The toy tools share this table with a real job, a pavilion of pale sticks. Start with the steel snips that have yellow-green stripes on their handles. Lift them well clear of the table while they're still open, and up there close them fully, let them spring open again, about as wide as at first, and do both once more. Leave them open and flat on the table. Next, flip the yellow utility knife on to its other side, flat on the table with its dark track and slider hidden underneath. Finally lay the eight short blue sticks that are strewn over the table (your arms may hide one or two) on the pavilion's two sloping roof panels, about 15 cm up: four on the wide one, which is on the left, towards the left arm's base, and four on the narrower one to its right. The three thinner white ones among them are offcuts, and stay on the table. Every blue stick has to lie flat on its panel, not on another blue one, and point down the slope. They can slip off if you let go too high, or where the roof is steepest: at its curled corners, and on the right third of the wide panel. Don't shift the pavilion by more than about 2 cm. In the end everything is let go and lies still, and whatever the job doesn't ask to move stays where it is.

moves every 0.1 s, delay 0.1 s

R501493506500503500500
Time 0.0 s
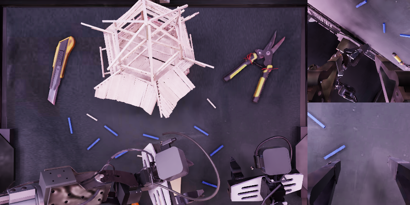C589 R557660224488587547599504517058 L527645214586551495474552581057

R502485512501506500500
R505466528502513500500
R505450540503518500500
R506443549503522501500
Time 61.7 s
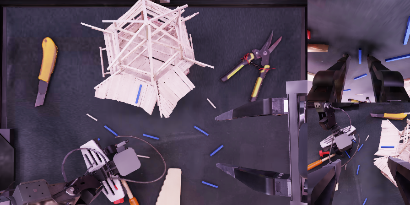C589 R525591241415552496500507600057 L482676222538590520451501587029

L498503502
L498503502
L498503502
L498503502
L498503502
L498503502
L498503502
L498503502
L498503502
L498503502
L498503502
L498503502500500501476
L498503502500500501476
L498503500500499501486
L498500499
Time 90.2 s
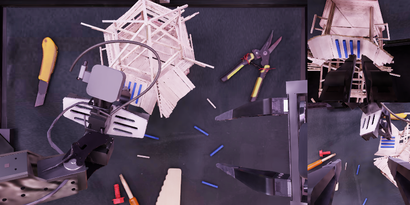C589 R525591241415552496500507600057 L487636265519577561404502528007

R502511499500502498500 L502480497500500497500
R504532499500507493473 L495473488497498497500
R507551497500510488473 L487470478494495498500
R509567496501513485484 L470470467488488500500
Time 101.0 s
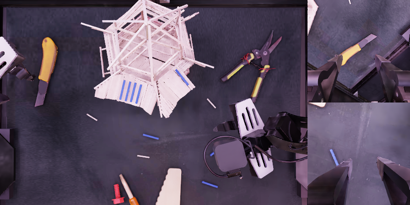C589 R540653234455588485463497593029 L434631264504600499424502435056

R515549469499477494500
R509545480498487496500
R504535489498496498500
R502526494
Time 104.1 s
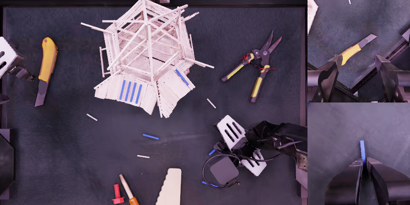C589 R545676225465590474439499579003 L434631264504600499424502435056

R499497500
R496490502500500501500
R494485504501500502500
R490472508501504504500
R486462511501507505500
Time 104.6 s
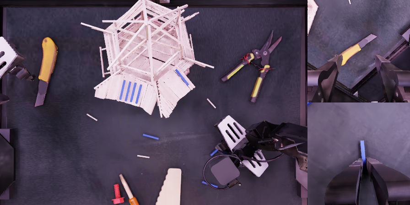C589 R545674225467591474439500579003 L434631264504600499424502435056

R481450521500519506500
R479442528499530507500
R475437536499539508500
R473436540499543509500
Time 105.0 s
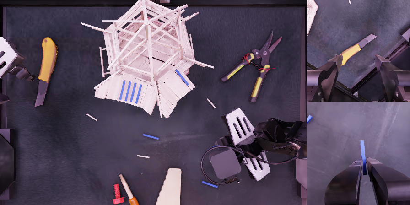C589 R541659231458589482463501593003 L434631264504600499424502435056

R472437542501542510500
R471437542503540511500
R470439542505539511500
R468441542506538511500
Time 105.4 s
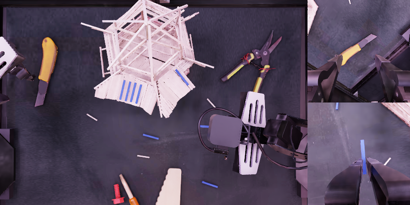C589 R533642244448585507518503598003 L434631264504600499424502435056

R465458546508538511500
R463474551509538509500
R467492543508529507500
R473502535507520506500
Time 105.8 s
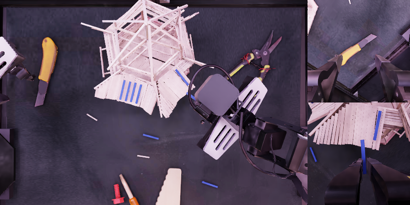C589 R523633259452580536563502578003 L434631264504600499424502435056

R481504521506509504500
R486502512504502503500
R489497506503499503500
R490496504502500504500
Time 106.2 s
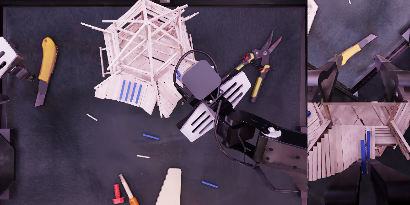C589 R519638265457578545572499569003 L434631264504600499424502435056

R492494504502500504500
R494495504501500503500
R496494503
R496493502
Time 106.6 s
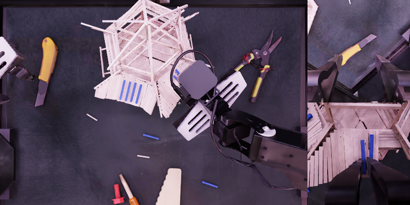C589 R517639266456577546572500570003 L434631264504600499424502435056

R497493503
R497493503
R497493503
R497493503
R497493503
R497493503
R497494502
R498495501
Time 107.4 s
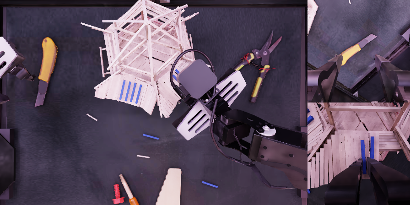C589 R517638266455577546572500569003 L434631264504600499424502435056

R499497500
R499498500
hold
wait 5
R500499499501500500507
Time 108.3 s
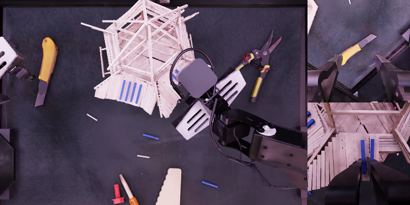C589 R516638266455576546572501569003 L434631264504600499424502435056

R500499499501500500507
R500500499500499500505
hold
hold
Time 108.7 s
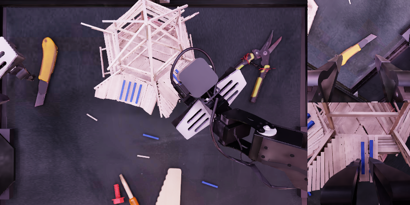C589 R516637267455576547572501569008 L434631264504600499424502435056

hold
R500498500
R500495500500500501500
R500488499
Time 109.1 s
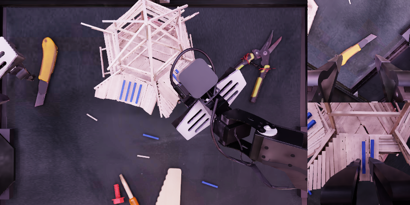C589 R516637266454576546572501570008 L434631264504600499424502435056

R500481498501500502500
R506478485500498500522
R512478471498496498522
R517488454496493495513
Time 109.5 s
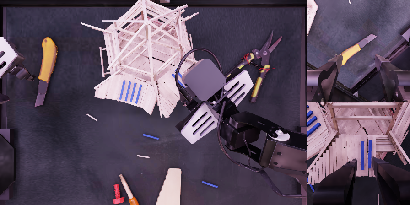C589 R518631264453575546571501570022 L434631264504600499424502435056

R520500444495491494500
R523521439495489492500
R525535438495488492500
R525546438495488492500
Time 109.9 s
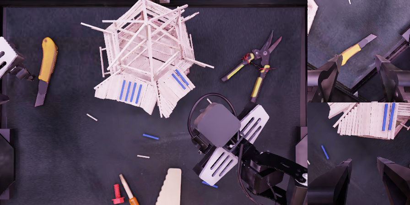C589 R524630245452580537562501578029 L434631264504600499424502435056

R524549439496488492500
R523549442496488492500
R523548445497489492500
R523550445497489491500
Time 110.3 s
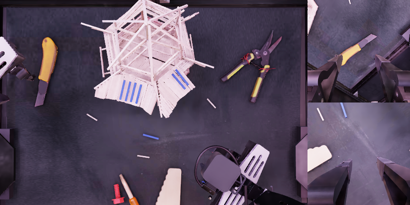C589 R531644224454585525551502586029 L434631264504600499424502435056

R525552443498488491500
R522550453499490492500
R518547464499492493500
R513538482500495495500
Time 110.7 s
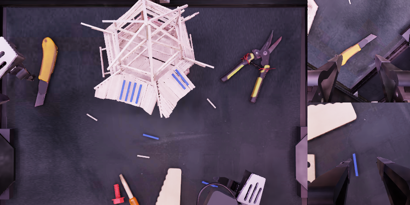C589 R537659204457589516540502592029 L434631264504600499424502435056

R510529493501498496500
R508519500502499497500
R507513502501500497500
R506509502501500497500
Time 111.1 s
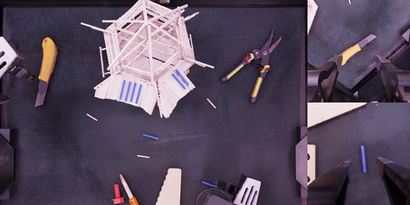C589 R539666201457589515537502593029 L434631264504600499424502435056

R507509503501500497500
R507509503501500497500
R507509503501500497500
R505506502
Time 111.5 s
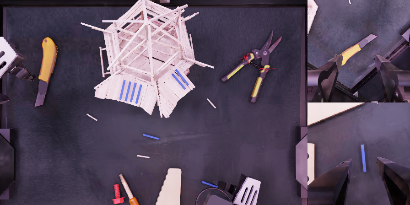C589 R539667201459590515537502593029 L434631264504600499424502435056

R503504501
R502502501
hold
hold
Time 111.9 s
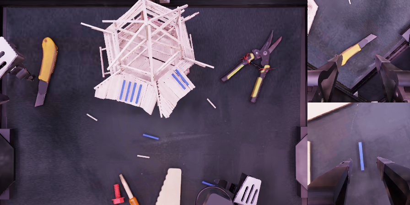C589 R540668201460590515537501593029 L434631264504600499424502435056

hold
R500504500500499500500
R500509500500497500500
R500515499501496500500
R499519499500496500500
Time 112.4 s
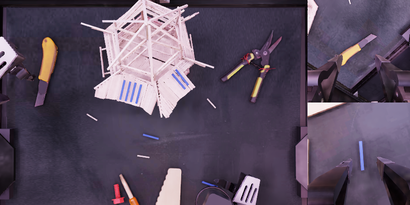C589 R540670201460590514534500594029 L434631264504600499424502435056

R499517500
R499514501
R499509502
R500507502
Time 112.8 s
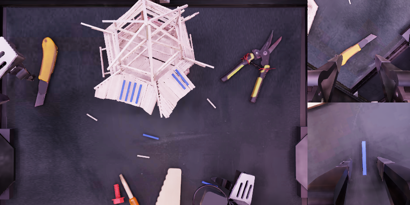C589 R540675201459590513531500595029 L434631264504600499424502435056

R500504501
R501503502
R502503503
R502503502
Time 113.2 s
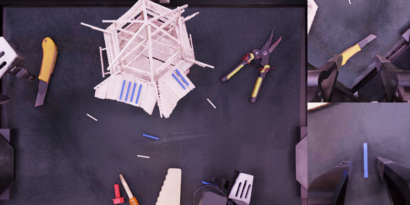C589 R540676200458590513531501595029 L434631264504600499424502435056

R502503502
R502503502
R502503502
R502503503
R502503502
R502503502
R502503502
R502503503
R502503502
R502503502
R502503502500501499476
R502503502500501499476
R503503503501502499487
R502503504
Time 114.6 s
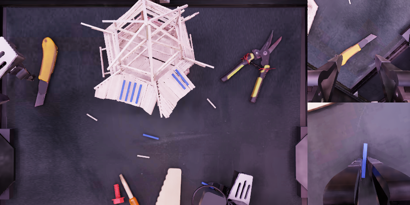C589 R539676200458590512530502595004 L434631264504600499424502435056

R502503504
R502502504
R503503504
R502501503
R500498502500501500500
R498491501
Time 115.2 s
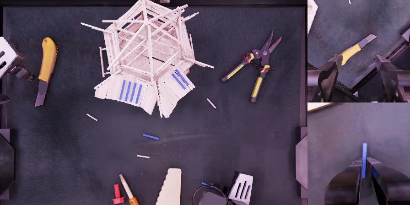C589 R539676200458590512531501595003 L434631264504600499424502435056

R495484500500500501500
R492472503499502503500
R488462505498503505500
R484453521499508506500
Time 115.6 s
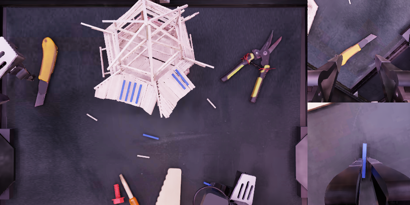C589 R540670202459590514531500595003 L434631264504600499424502435056

R481449536501511506500
R479449547502514507500
R479451552502515507500
R478450554502515507500
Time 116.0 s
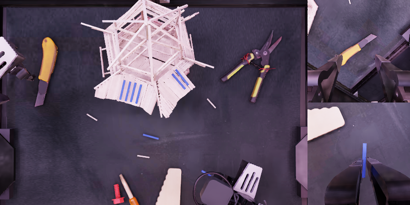C589 R535656216457588522544499590003 L434631264504600499424502435056

R476448556503515508500
R475447555503513508500
R475446553503512508500
R474448555504512509500
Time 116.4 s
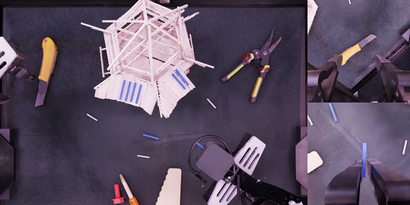C589 R529643233457585531556498583003 L434631264504600499424502435056

R473450557504512509500
R472467557504511508500
R473482557504510508500
R476498547504507507500
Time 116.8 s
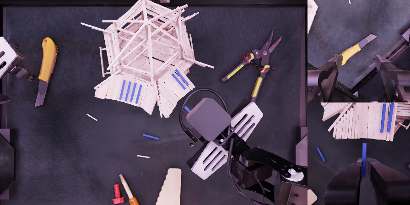C589 R521631252456580541568499574003 L434631264504600499424502435056

R478505538504505506500
R483506523503503504500
R488504513502501504500
R490501506501500504500
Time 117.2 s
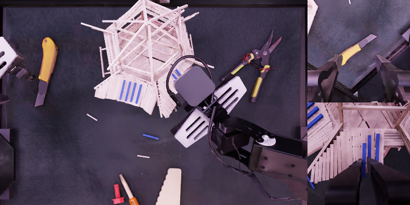C589 R516637264457577546572499570003 L434631264504600499424502435056

R493500504501500503500
R495499504
R497498503
R498496503
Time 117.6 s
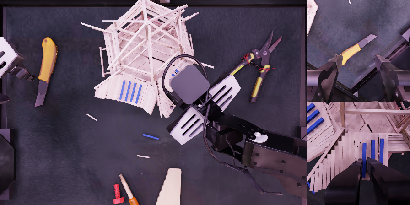C589 R514638264456577546572499570003 L434631264504600499424502435056

R498495503
R498494503
R498494502
R498494502
R498495501
R499495501
R499495501
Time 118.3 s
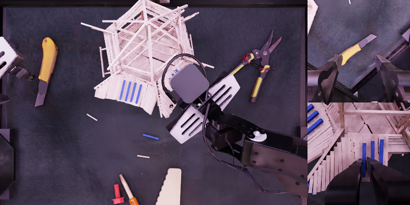C589 R514638265456577547572499570003 L434631264504600499424502435056

R498495500
R499496500
R499496500
R499497500
R499498500
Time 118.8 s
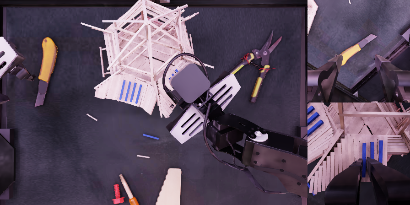C589 R514638265455576547572500569003 L434631264504600499424502435056

R499498500
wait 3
R499502500
R499504501
R499504501500500500507
R500504501500500500507
R500504501500500499505
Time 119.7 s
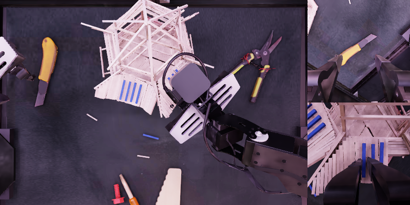C589 R513637265454575547572501569006 L434631264504600499424502435056

R501504501
R501505500
R501505500
R501502500
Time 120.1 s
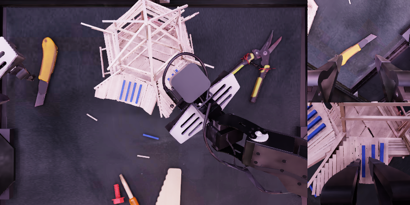C589 R513637265454575547572501569008 L434631264504600499424502435056

R500497500500500500500
R500488499
R500479498501499502500
R505471483500497501522
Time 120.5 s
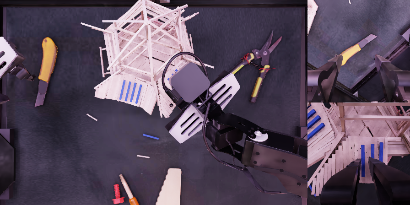C589 R514636265455576547572500569008 L434631264504600499424502435056

R510468469498494499522
R514469449496490496513
R516470436495487495500
R505485436495485494500
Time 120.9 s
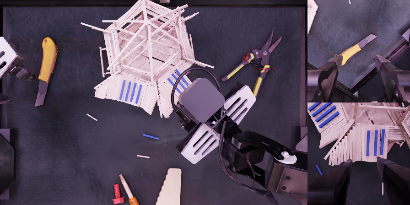C589 R518626255454578542567500574029 L434631264504600499424502435056

R492500442495485494500
R475523452496486494500
R463538458496486494500
R458548461496485494500
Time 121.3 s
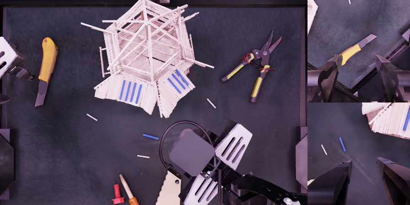C589 R514628236454583530554500584029 L434631264504600499424502435056

R457551463496485494500
R467559471497485494500
R477565478497485494500
R488564490497487495500
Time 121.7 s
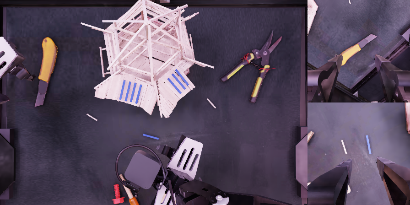C589 R501650225457588517536499593029 L434631264504600499424502435056

R495561498497489496500
R502545506498494497500
R504529507499498498500
R504515503
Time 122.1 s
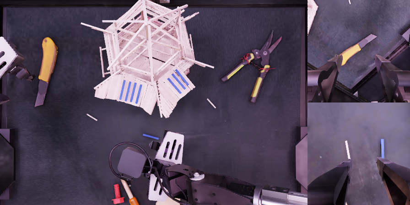C589 R499665225458590512528500596029 L434631264504600499424502435056

R504508500
R505505499
R505504499
R505503499
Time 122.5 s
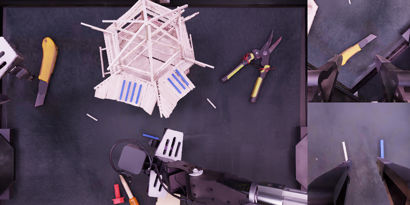C589 R498667226458590511528501596029 L434631264504600499424502435056

R505503499
R503502499
hold
hold
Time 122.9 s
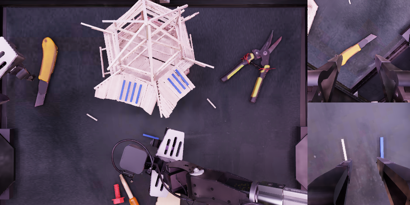C589 R499668225459590511527500596029 L434631264504600499424502435056

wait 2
R499502504
R499504509
R500510517
R501517523
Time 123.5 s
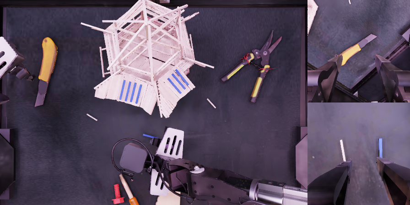C589 R499668227458590511526500597029 L434631264504600499424502435056

R502521519
R501520512
R501516505
R501512501
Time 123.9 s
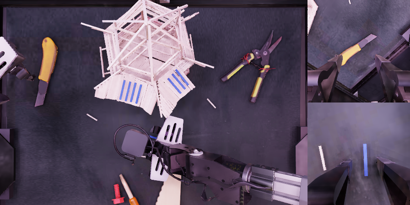C589 R499674233458590511527501596029 L434631264504600499424502435056

R501508501
R501505501
R501504501
R502503501
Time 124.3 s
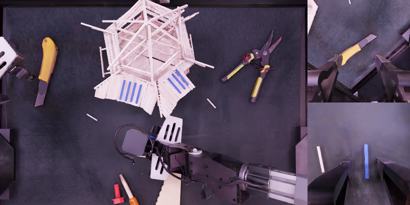C589 R499676233458590511526501596029 L434631264504600499424502435056

R502503501
R502503501
R501503501
R502503501
R502503501
R501503501
R501503501
R501502501
R501502501
R501502501
R501502501
R501502501
R501502501
R501502501
R501502501
R501502501
R501502501
R501502501
R501502501
R501502501499500500476
